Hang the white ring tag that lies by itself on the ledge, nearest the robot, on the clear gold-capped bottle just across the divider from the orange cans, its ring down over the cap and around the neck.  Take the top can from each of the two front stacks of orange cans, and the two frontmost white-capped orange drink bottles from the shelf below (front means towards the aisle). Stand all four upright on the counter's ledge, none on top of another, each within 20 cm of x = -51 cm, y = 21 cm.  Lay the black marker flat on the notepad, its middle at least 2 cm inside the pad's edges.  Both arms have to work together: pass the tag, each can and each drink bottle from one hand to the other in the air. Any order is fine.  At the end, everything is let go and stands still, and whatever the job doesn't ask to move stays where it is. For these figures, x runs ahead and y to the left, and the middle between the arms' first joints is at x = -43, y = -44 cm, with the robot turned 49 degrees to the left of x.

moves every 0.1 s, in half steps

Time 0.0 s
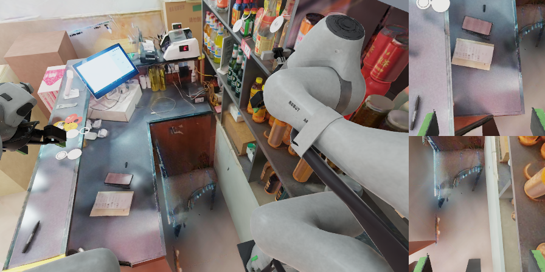C547 R551616390488589544596499527088e575570242 L394617346490589544597499524087e447569208

L484520516498490496500
L467540534495480494500
L438572561493462489500
L416596583489450487500
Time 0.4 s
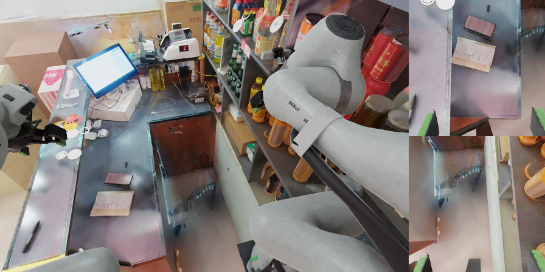C547 R551616390488589544596499527088e575570242 L390622350488590542594496535087e446564214

L398616601484442484500
L391626612482438482500
L386626620482436478495
L384624627484434478495
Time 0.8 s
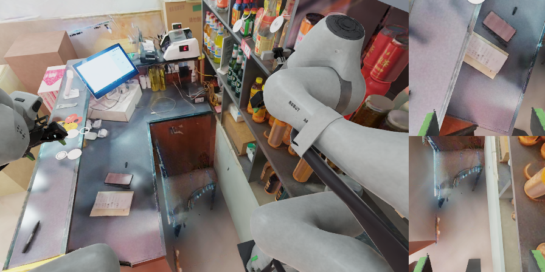C547 R551616390488589544596499527088e575570242 L376640362484594531578492562084e440548241

L385622631484434478494
L385622631486434477500
L385622631486434479500
L383620629486434479500
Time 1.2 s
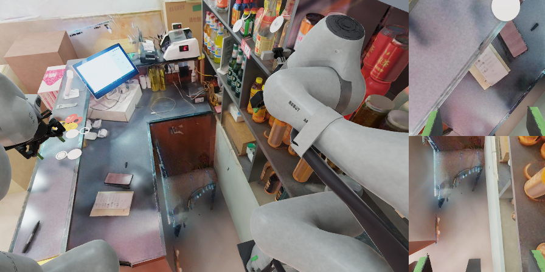C547 R551616390488589544596499527088e575570242 L362659378487597519551490585080e424544274

L380620627486434481500
L378622625484436484500
L378622621484436484500
L376622619482436484500
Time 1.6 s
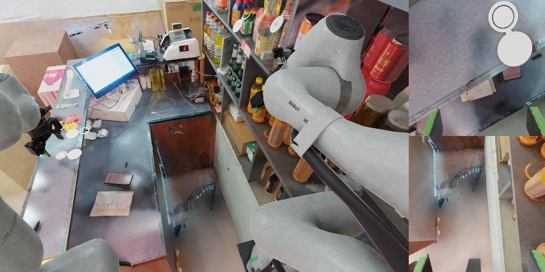C547 R551616390488589544596499527088e575570242 L347677394493599509519493598080e407555300

L383620611484440486495
L392620608486444485495
L420620587491458489495
L445620568495472492500
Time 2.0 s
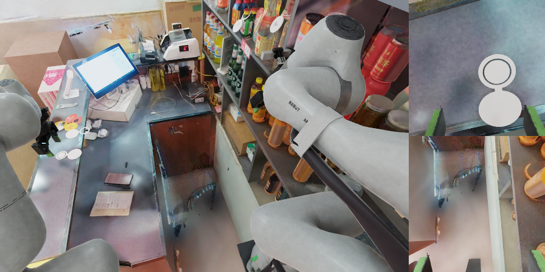C547 R551616390488589544596499527088e575570242 L333696406498600501493499600075e394574318

L469598545497484494500
L483576528500490496500
L488536519500494498500
L490508515
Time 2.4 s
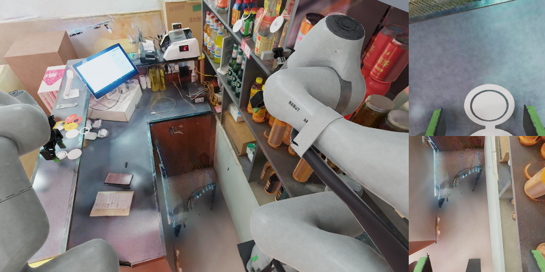C547 R551616390488589544596499527088e575570242 L331709409501600498489502599075e390585324

L490492515
L491488513
L493490509
L495494507
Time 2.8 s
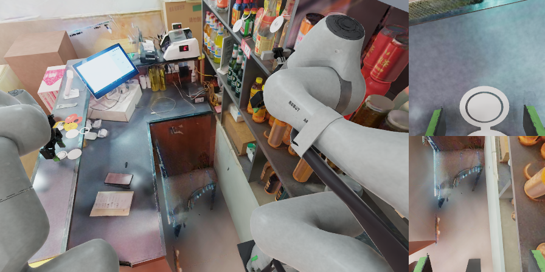C547 R551616390488589544596499527088e575570242 L331709410500600499489501599075e390585324

L496494504
L497494506
L497494506
L497494506
L497494506
L497494506
L496496504
hold
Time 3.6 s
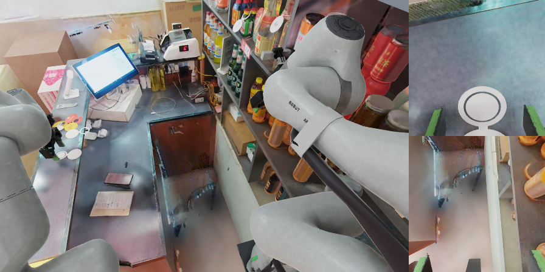C547 R551616390488589544596499527088e575570242 L330708410500600500488500599075e390585324

hold
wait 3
L500508500
L500514500
L500518500
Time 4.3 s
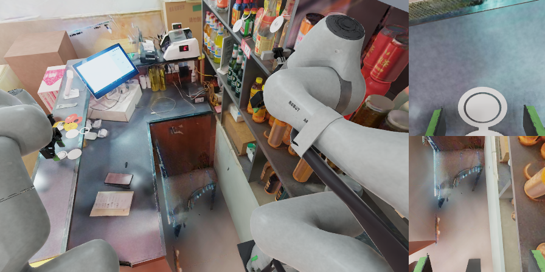C547 R551616390488589544596499527088e575570242 L330709410501600499487501599075e390586325

L500520502
L498520502
L498520504
L498520504
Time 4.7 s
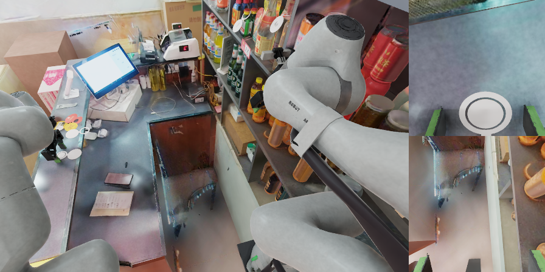C547 R551616390488589544596499527088e575570242 L331712409501600498487502599075e390587326

L496520504
L496520504
L496526504
L498532504
L500500500500500500500
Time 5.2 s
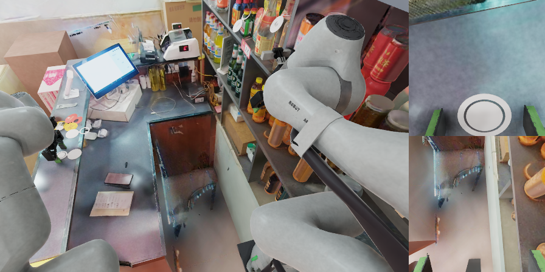C547 R551616390488589544596499527088e575570242 L331712410501600498487502599075e390588326

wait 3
L500502500502500502493
L498504502502500502493
L498502500502500502487
L500504496502500502493
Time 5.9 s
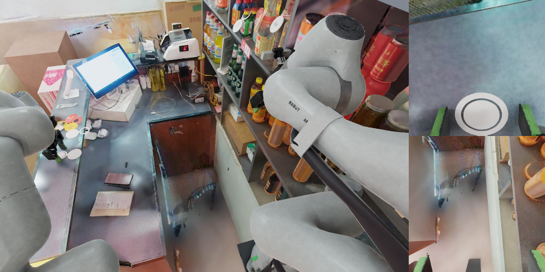C547 R551616390488589544596499527088e575570242 L331711411501600499487501599064e390588326

L500504496502500502488
L501504492500500502494
L501504492500500502489
L501504488500500500494
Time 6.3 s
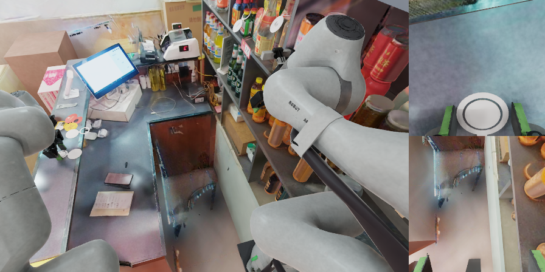C547 R551616390488589544596499527088e575570242 L330711411501600500487500599053e390588326

L503504488500500500480
L503506488500500500484
L503476488500500500484
L503446488500500500484
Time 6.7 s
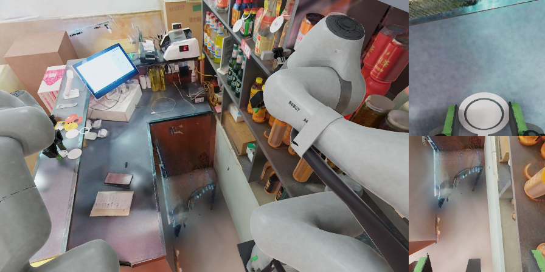C547 R551616390488589544596499527088e575570242 L330710411500600500487500599050e390587326

L519398490500508500490
L537356492500516500490
L574336494500532500490
L606334491500548500490
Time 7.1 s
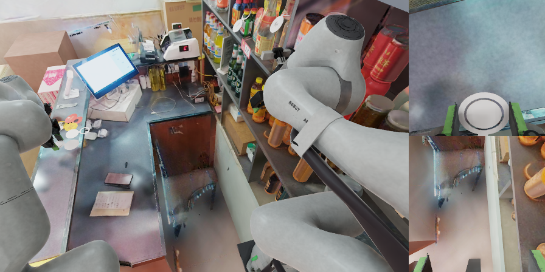C547 R551616390488589544596499527088e575570242 L334693414501600501494500600050e394579322

L631346484498558502490
L641358479498564502490
L638364474496566504490
L632368472497566506490
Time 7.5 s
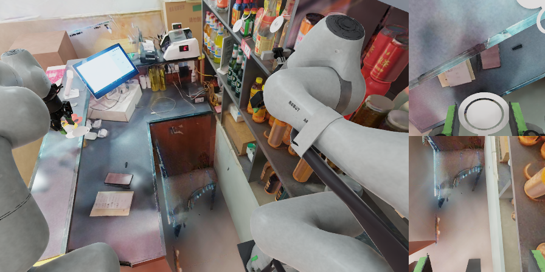C547 R551616390488589544596499527088e575570242 L355671417503600501523498597050e404566315

L626368473497566506490
L622368475499566508490
R474494503506498501500 L618368478499566508490
R450488503511496505500 L616370478499566510490
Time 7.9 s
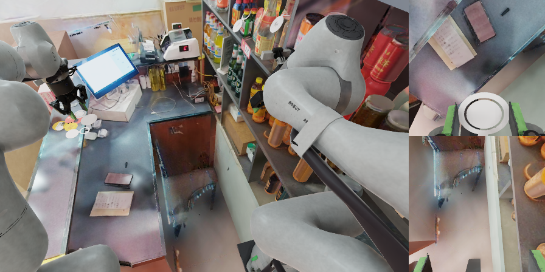C547 R550616390488588545596499528088e575570242 L376650419504600501552497586050e412557307

R412478505519494508500 L615370480499568510490
R382472504526492513500 L613370484499568510490
R360468502532492515500 L609370489499566510490
R351464497534490517500 L606368495499566510490
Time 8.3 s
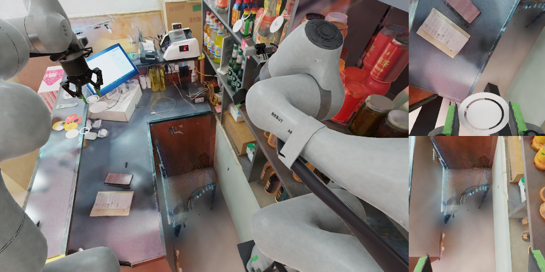C547 R534613393483582554595499532088e578570243 L396630418505600500576496565050e419553301

R347462494536490518500 L607370501501564510490
R347460494536490520500 L607372505501564512490
R347460494536490520500 L615384506501560512490
R349462498534490521500 L623396505501558512490
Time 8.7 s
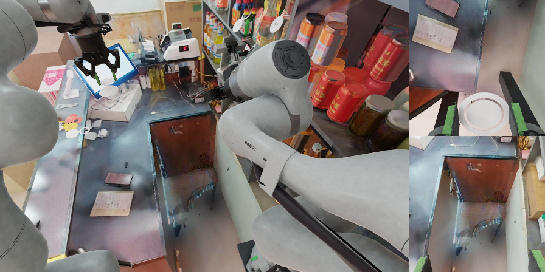C547 R511606393473569568593499538088e580569244 L417611419505600500592496539050e423551300

R347464502532490519500 L635418506501550510490
R344466508530490519500 L641436506501546510490
R346472510526490517495 L632458509501538510490
R351476513524490516495 L620474512501532510490
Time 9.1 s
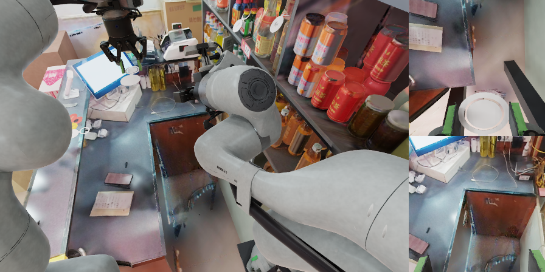C547 R489601392464553577590499544085e575564248 L442601418504600499598496518050e428552301

R363476516517494512495 L586486515503522510490
R371474519515496510500 L558492516503516510490
R383478520509498509500 L522494514503508510490
R391480517505500508500 L499496512503504510490
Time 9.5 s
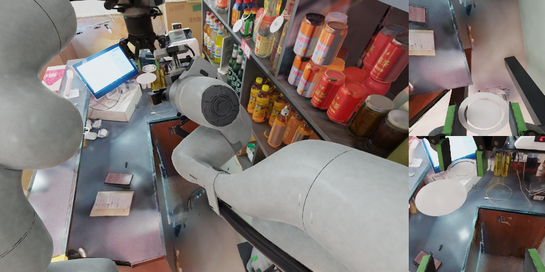C547 R470600392459546579588497547082e562559253 L454600419504600499599496510050e431553304

R411484515503502508500 L487496509503502510490
R425484512501502506500 L483496508503500510490
R453484511501502506500 L483496508503500510490
R473486509499502506500 L485496508503500510490
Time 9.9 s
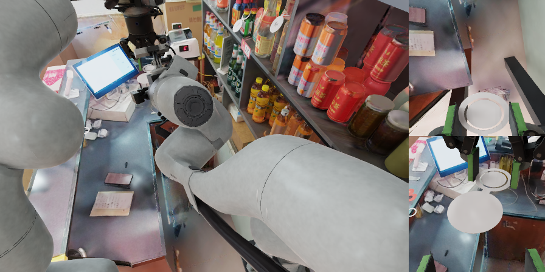C547 R461599393459545580588497547082e554557255 L454600419504600499599496510050e431553305

R487488507499502506500 L485496508503500508490
R493490507499502506500 L485496508503500508490
R493490507499502506500 L484498506501500508490
R493490507499502506500 L484498506501500508490
R493490507 L485498508503500510490
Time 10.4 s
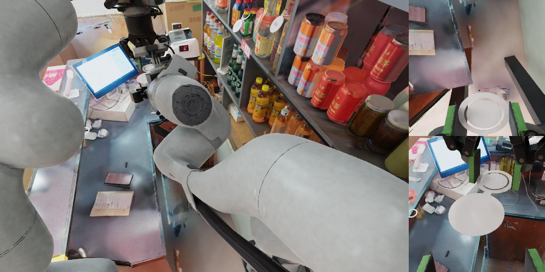C547 R460599393459544580588498547082e553557255 L454600419504600498599496510050e431553305

R493490507 L485498508503500510490
R493490507 L485496508503500510490
R492492505 L485496508503500510490
R494496505 L485496508503500510490
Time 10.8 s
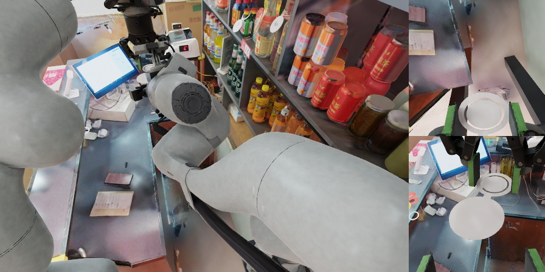C547 R460598393459544580589500546082e553557256 L454600419504600498599496510050e431554305

R496498502 L485498508503500510490
L485498508503500510490
L490498505503500506490
L492498505
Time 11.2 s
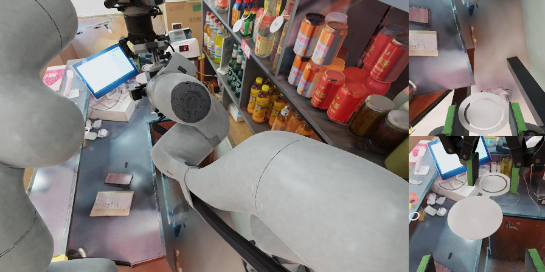C547 R459598394459544580589500546082e553557256 L453599419502600499600498510050e431554305

L492498505
L492498505
L492498505
L492498505
L492498505
L494500505
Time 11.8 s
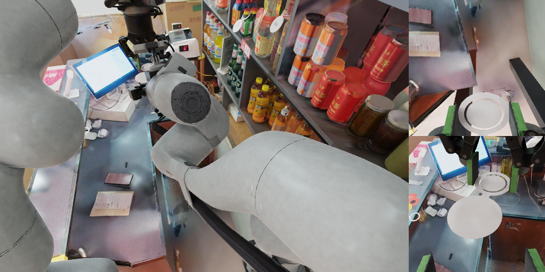C547 R459598394459544580589500546082e553557256 L453599419501600499600499510050e431554305

L494500503
L496500502
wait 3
R490502515
R481504530
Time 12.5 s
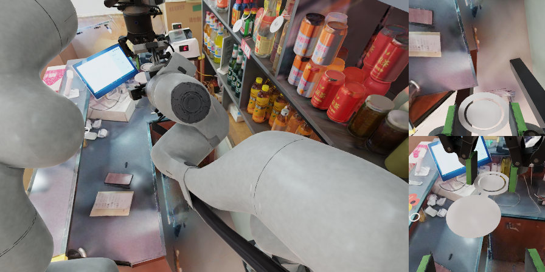C547 R459598394459544580589500546082e552556257 L452599420500600500600500510050e431554305

R472506543
R465506552
R462506556
R460504556
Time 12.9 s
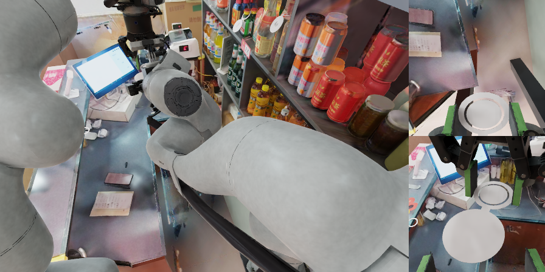C547 R455599401459543580589500545083e545554262 L452599420500600500600500510050e431554305

R463504550
R466502544
R477500527
R483498514
